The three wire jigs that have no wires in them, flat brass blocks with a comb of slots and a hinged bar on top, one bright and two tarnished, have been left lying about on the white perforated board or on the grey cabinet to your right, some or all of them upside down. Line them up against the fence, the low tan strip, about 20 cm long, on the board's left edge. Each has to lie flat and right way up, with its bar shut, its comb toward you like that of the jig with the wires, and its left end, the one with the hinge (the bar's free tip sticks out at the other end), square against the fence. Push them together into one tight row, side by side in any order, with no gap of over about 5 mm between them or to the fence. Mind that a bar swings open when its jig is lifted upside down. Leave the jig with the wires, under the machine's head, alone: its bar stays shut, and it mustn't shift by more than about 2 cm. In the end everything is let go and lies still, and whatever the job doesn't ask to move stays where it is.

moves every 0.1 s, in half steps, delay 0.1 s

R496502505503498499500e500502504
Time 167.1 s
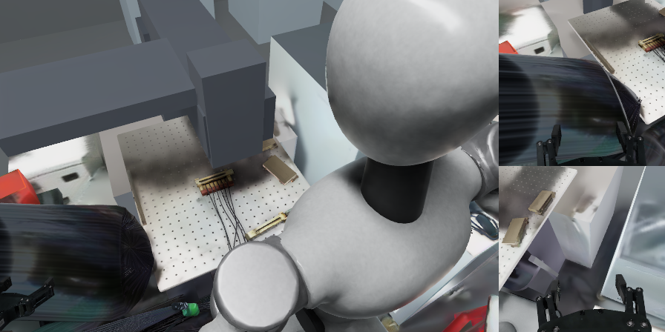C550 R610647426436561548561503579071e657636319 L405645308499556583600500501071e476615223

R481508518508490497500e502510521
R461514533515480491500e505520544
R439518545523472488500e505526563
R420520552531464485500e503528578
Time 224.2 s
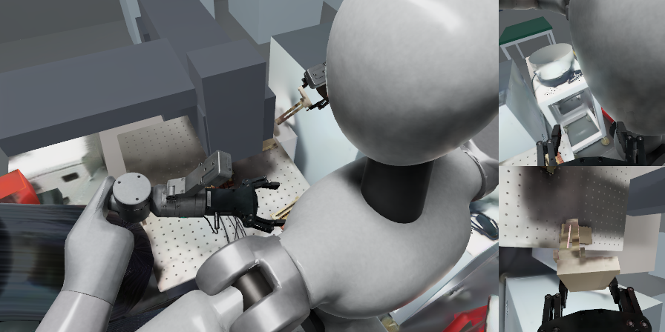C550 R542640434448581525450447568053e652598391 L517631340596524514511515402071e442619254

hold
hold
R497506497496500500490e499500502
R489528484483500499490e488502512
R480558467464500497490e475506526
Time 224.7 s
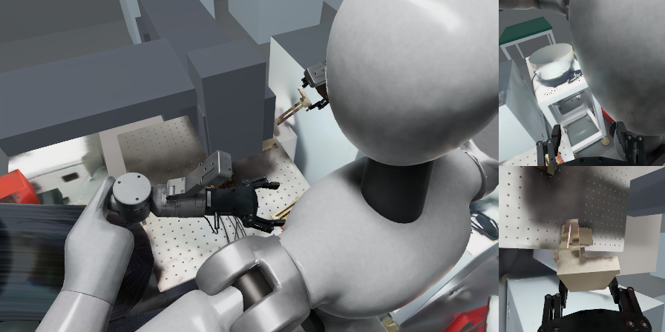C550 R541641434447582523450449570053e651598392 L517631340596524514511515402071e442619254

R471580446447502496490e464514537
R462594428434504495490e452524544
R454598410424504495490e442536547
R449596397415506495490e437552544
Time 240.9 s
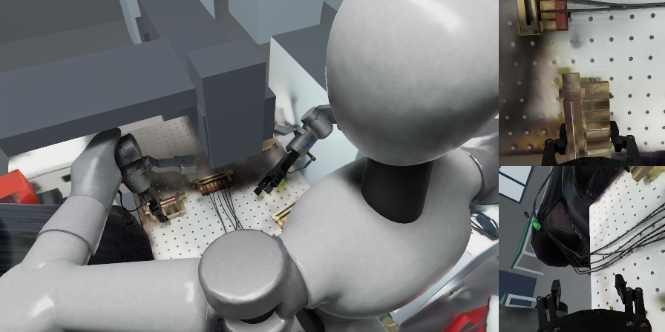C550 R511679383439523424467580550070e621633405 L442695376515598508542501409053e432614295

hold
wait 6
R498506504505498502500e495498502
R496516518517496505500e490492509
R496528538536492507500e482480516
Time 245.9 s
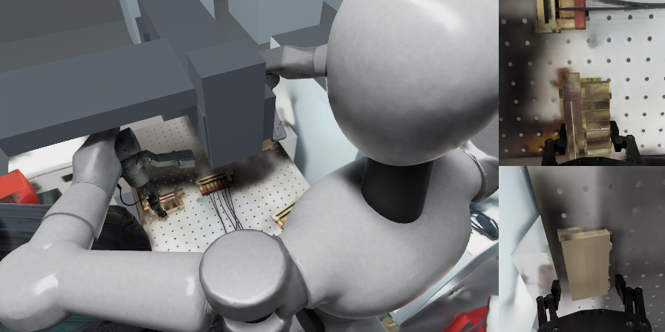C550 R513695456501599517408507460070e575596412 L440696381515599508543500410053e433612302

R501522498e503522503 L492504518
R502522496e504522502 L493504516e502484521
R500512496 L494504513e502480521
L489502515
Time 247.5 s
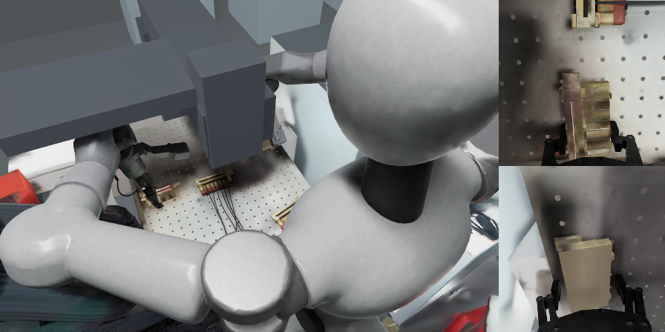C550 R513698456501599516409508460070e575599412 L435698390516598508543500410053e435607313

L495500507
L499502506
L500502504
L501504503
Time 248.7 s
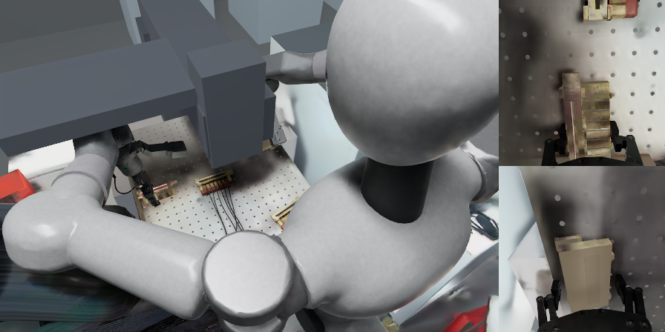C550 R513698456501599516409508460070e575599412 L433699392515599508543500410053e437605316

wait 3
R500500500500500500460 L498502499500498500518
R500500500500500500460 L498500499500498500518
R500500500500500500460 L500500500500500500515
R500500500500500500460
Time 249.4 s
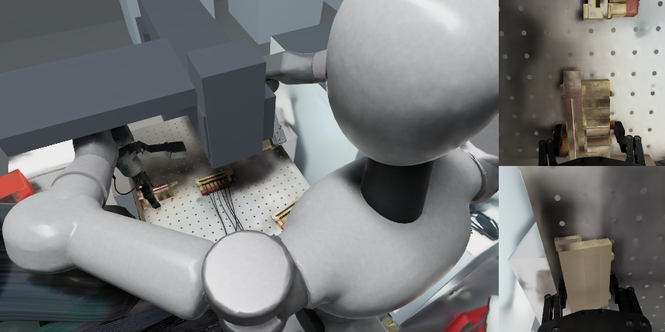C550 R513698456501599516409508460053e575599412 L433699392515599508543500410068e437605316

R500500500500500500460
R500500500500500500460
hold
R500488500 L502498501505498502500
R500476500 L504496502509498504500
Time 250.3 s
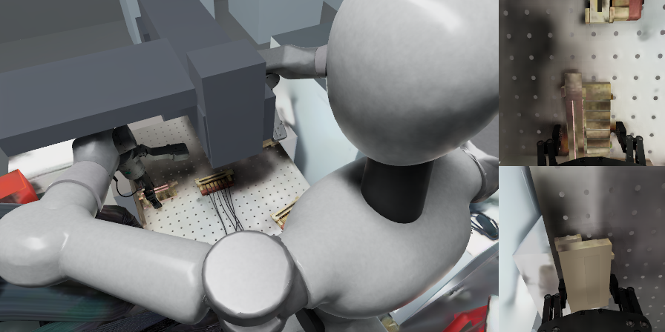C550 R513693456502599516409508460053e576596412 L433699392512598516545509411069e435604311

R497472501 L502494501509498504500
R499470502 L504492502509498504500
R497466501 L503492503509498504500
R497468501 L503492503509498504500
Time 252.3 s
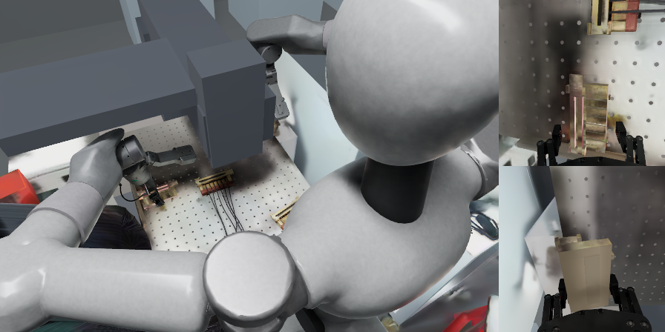C550 R513674456501599516409508460053e579584411 L436692392502594534546529416069e432602297

hold
hold
R494504493493506506490e505506502
R484510478481522518490e521520511
R474514465466544533490e544540519
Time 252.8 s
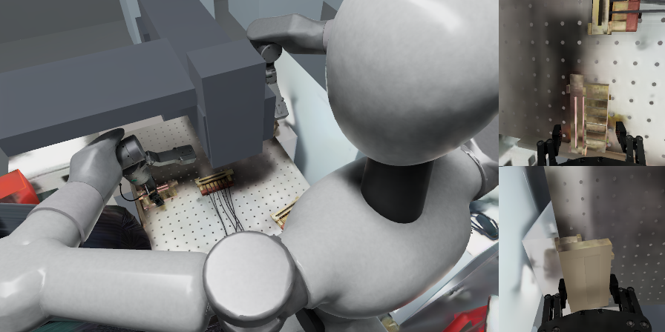C550 R512674454498599512407503464053e580585412 L436692392502594534546529416069e432602297

R469506460450562544490e565554522
R474490469440574546490e576564520
R486470487435578544490e584566513
R502454505434574541490e585560507
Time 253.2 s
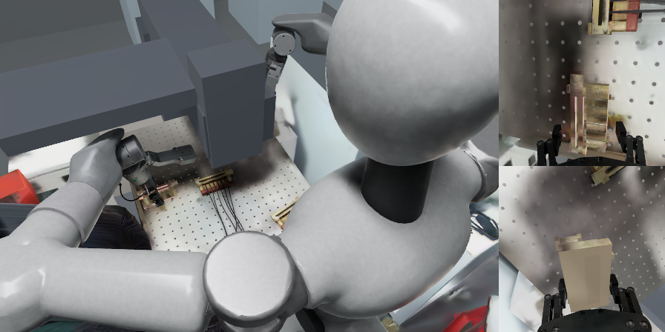C550 R505672447467593484406469515053e593595415 L436692392502594534546529416069e432602297

R515448520441566535490e577550499
R524454526452550525490e562538494
R519470517471528516490e537524496
R509490510489512506490e514512498
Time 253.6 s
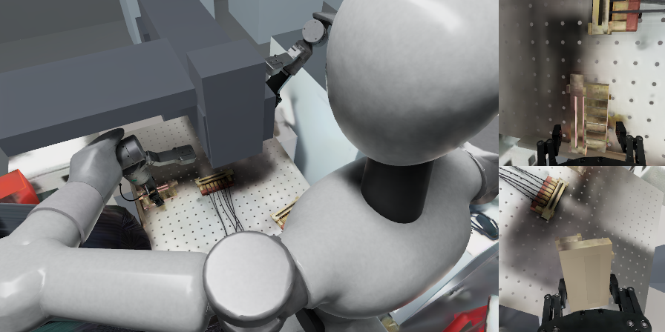C550 R508662450438573471431466564053e606604415 L436692392502594534546529416069e432602297

hold
hold
hold
hold
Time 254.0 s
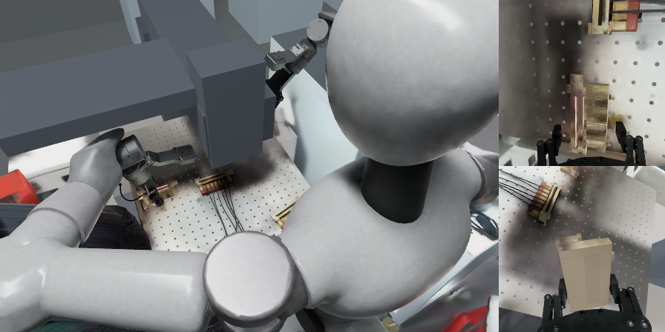C550 R508661451436571471433467567053e608606415 L436692392502594534546529416069e432602297

hold
R493504490495502502490e500506500
R479518463479506504490e498522499
R464536427456512505490e495544496
R456552397437518503490e495564491
R454556377423520501490e498578486
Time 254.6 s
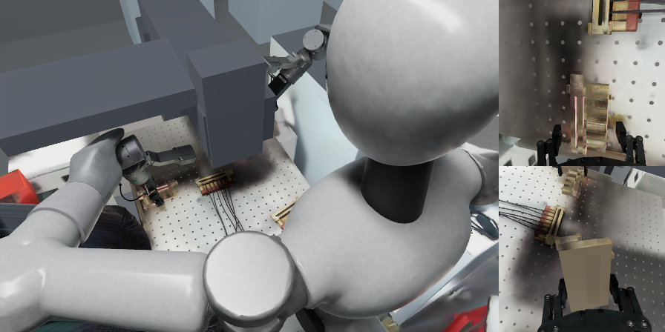C550 R503665441431561461440482578053e607612414 L436692392502594534546529416069e432602297

R459552364411520498490e501586478
R466544363405520493490e504590471
R477532370406516489490e508586466
R487520385413512490490e510578463
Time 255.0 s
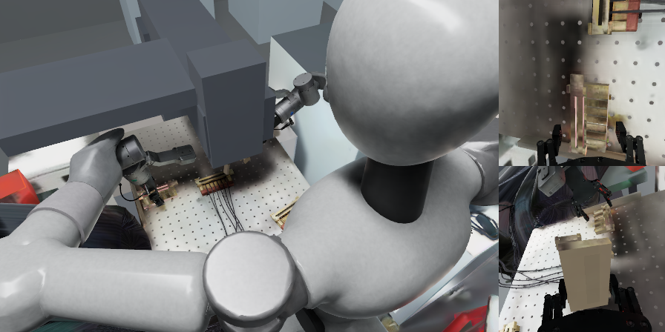C550 R494673415424530442453538580053e608628410 L436692392502594534546529416069e432602297

R494510405425508491490e512566464
R500506430442504492490e509550469
R501500457465502495490e506530481
R501500483487500499490e501512492
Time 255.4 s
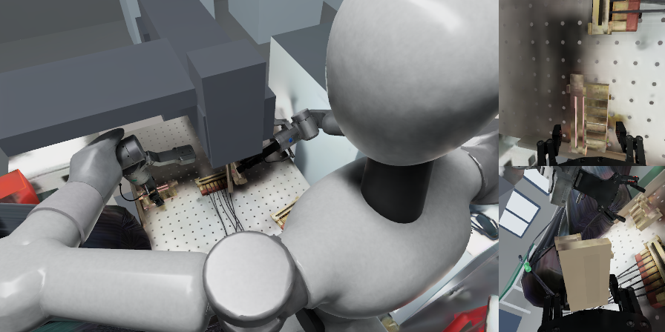C550 R493675399422505438461574554053e610640404 L436692392502594534546529416069e432602297

R500500496
hold
hold
hold
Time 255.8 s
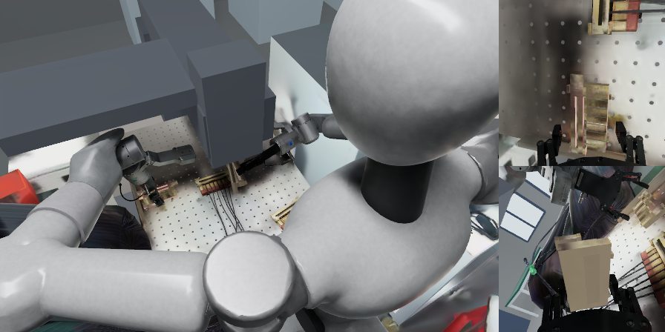C550 R493675397422503437461576552053e610641403 L436692392502594534546529416069e432602297

hold
hold
L497498503504502502500e500500496
L488490517511506505500e500504491
L477482533521512511500e499508487
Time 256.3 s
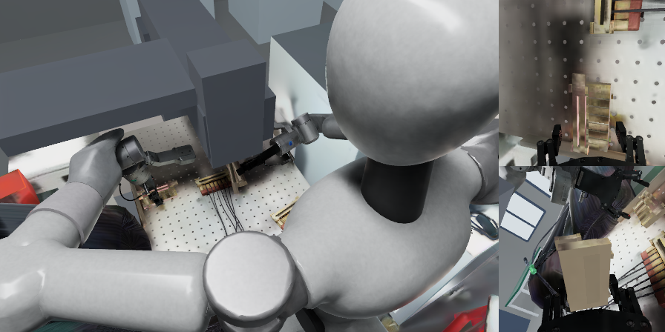C550 R493675397422503437461576552053e610641403 L435691393501593536545532416069e431602296

L470472548530516517500e497512481
L467460555537520521500e498514475
L469444561543526521500e498516469
L476430555546530525500e499518462
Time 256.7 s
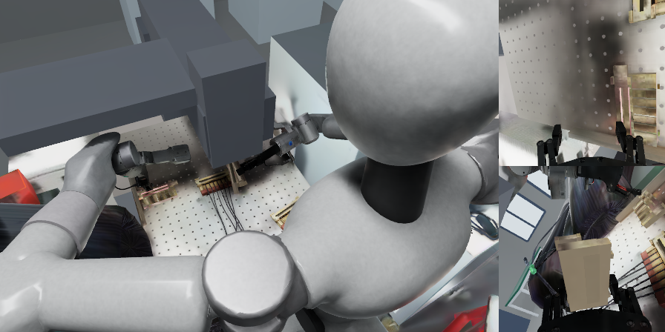C550 R493675397422503437461576552053e610641403 L428683404495581559527558423069e431604292

L484418547550532526500e501516459
L500412535550538526500e501516457
L515410515545540526500e504514456
L528416497542542525500e505512454
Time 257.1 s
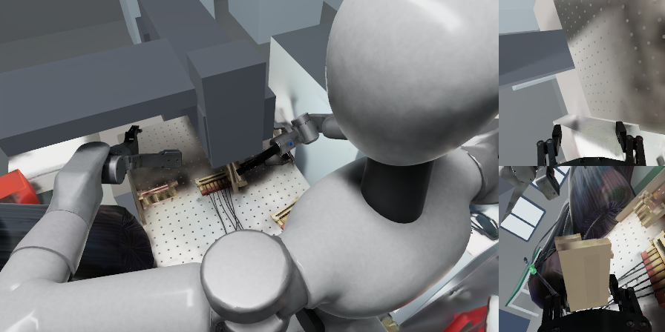C550 R493675397422503437461576552053e610641403 L426664414501553585493585447069e432607283

L540424478536546522500e508510453
L547440457529546519500e509506454
L551454444523544517500e509504456
L551472435515540515500e510502458
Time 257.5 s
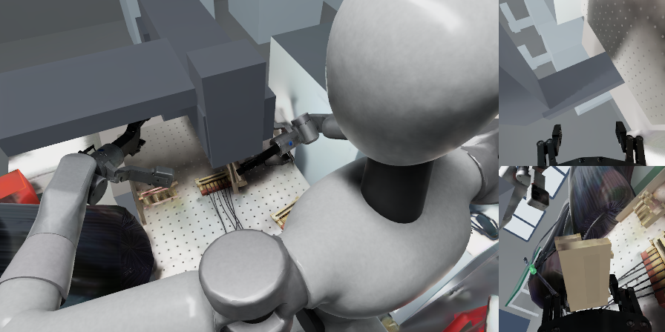C550 R493675397422503437461576552053e610641403 L435648409525531592465591479069e433609274

L548484431510538513500e510500463
L542492429505534509500e510498467
L533500434499528506500e508496471
L525504443496522505500e508496477
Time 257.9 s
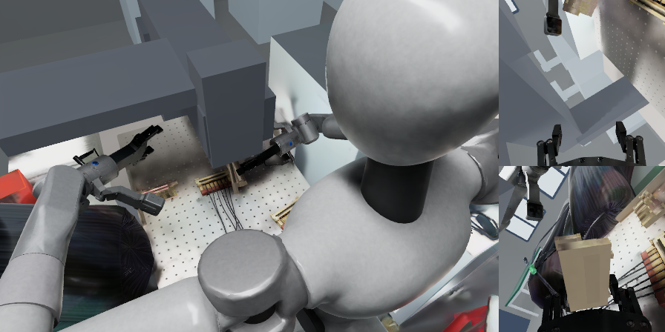C550 R493675397422503437461576552053e610641403 L445644395547528584453588497069e435609267

L518504460497514503500e505498485
L509504475497508501500e504498491
L505504489e502500496
L499502497
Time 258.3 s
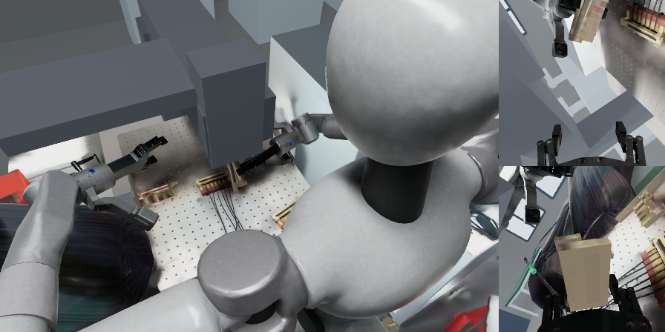C550 R493675397422503437461576552053e610641403 L448644388554531578451587500069e436608264

L498504499
L499506497
L501504498
hold
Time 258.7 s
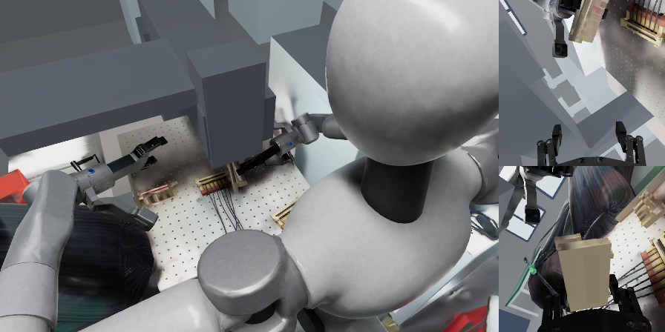C550 R493675397422503437461576552053e610641403 L448644388554531578451587500069e436608264

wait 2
L506508507503502499500e497504507
L522524525508510501500e491512531
L549550543513520506500e484524561
L578564552516530509500e483530582
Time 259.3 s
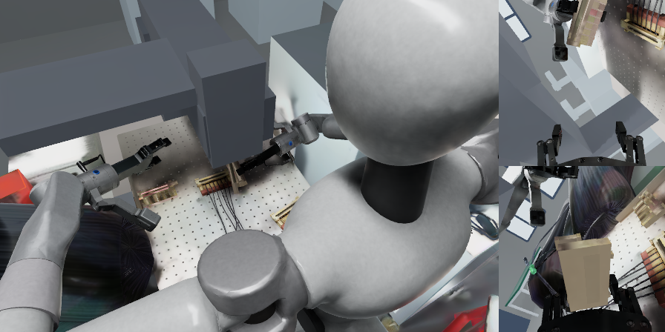C550 R493675397422503437461576552053e610641403 L451648391558528576450586506069e435610268

L604574546519540511500e486534597
L619578528519548513500e492532602
L619576507515550511500e500526594
L599560493513544510500e505520579
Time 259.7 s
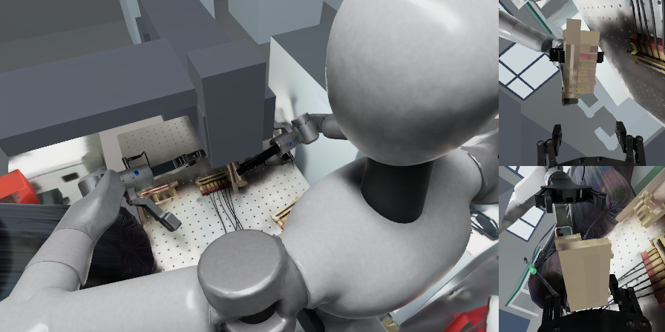C550 R493675397422503437461576552053e610641403 L472663398577525559449579533069e432616286

L560538492508528506500e505512548
L522512499502512501500e502504521
L504502502
hold
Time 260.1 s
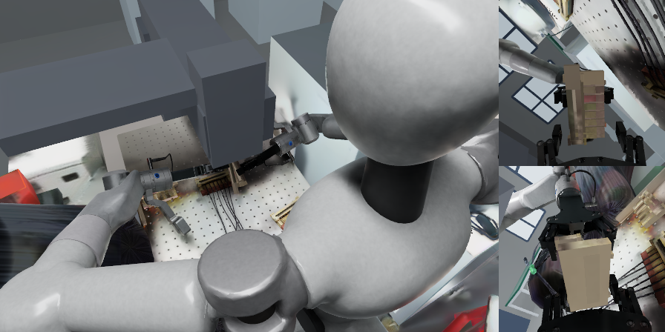C550 R493675397422503437461576552053e610641403 L483670397585525546453576545069e433619295

hold
hold
L507500505
L512502507
L515502506
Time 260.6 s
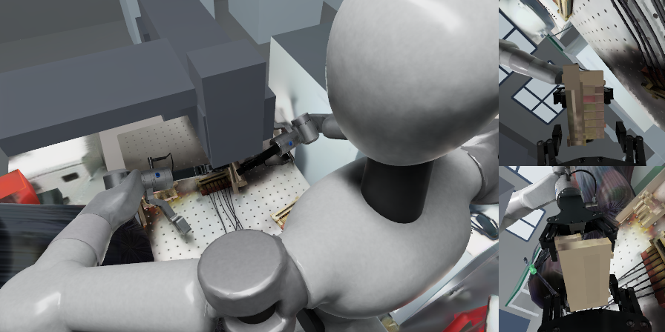C550 R493675397422503437461576552053e610641403 L484670398585525546453576545069e433619296

L515502505
L515502505
L513502506
L511502505
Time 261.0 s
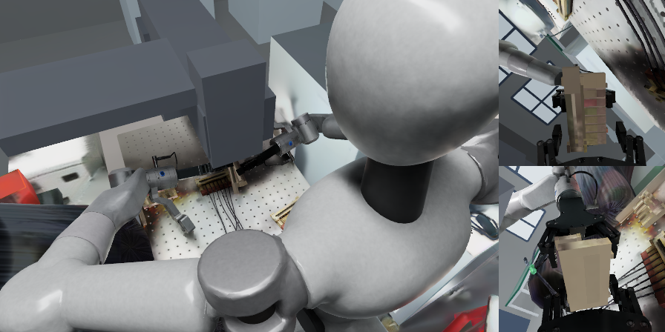C550 R493675397422503437461576552053e610641403 L486670399585525546453576545069e433619297

L511502505
L511502505
L512502503
L508502501
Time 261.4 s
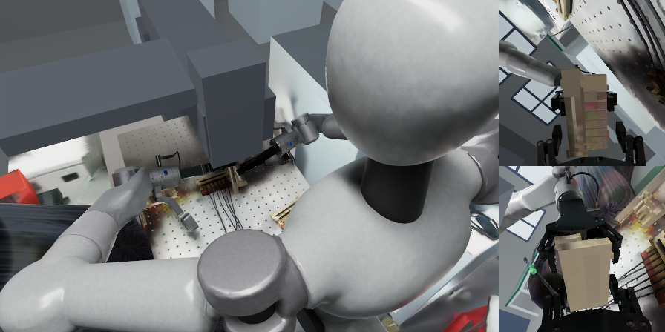C550 R493675397422503437461576552053e610641403 L488671400585525546453576545069e434620298

L508502501
L509502504
L511502505
L511502505
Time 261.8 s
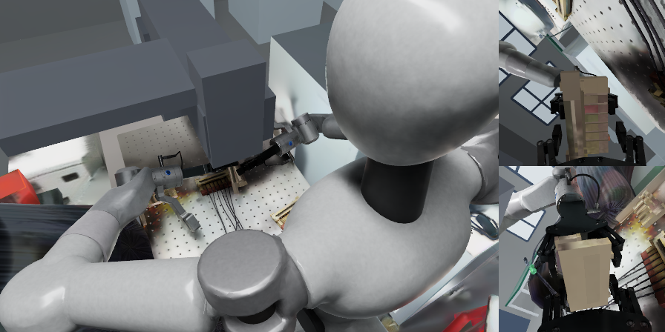C550 R493675397422503437461576552053e610641403 L489671400585525546453576545069e434620298

L509502504
L509502504
L509502504
L506500501502500501460
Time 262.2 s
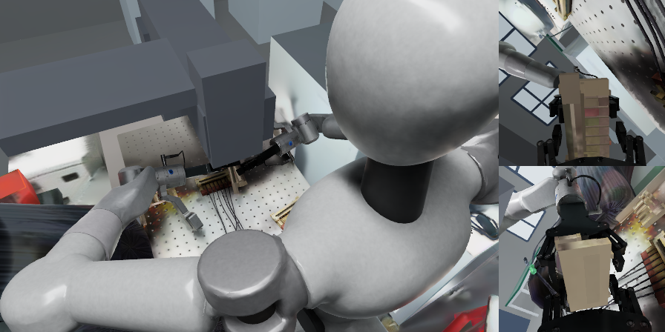C550 R493675397422503437461576552053e610641403 L491672401585525546453576545069e434621299

L504500500502500501460
L501500498500500500460
L500500500500500500460
L500500500500500500460
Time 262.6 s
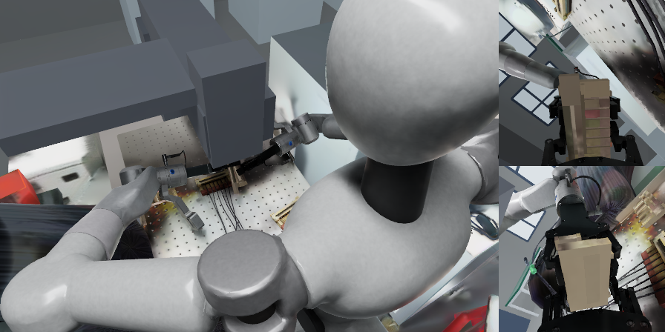C550 R493675397422503437461576552053e610641403 L491672401585525546453575546053e434621299

L500500500500500500460
hold
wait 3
R500500500500500500518
R500500500500500500518
